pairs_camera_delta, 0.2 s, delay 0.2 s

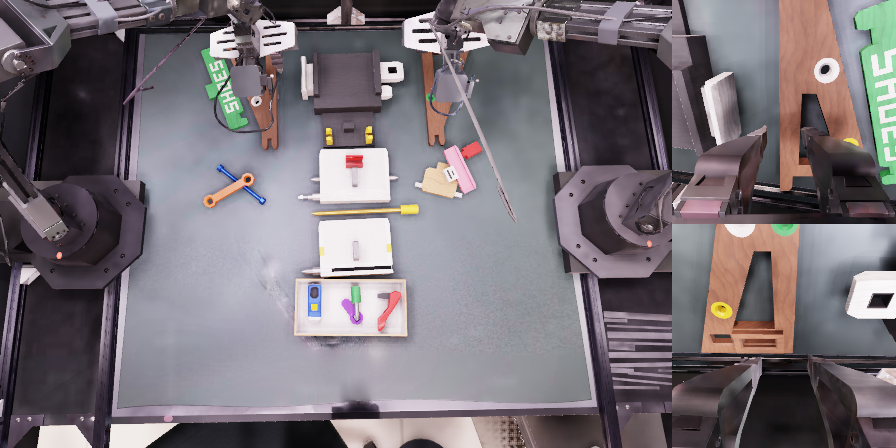R 183 -337 815, -1 -17 98, -100 4 0, 34. L -125 -298 838, 15 15 98, -99 6 14, 29. Camera 802, 0 -21 -98

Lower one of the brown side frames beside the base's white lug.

R: position x=+0 y=+0 z=+0 grip=-1 | L: position x=-3 y=+8 z=+19 rotation rx=-0.5 ry=-0.5 rz=+0.1 grip=-1
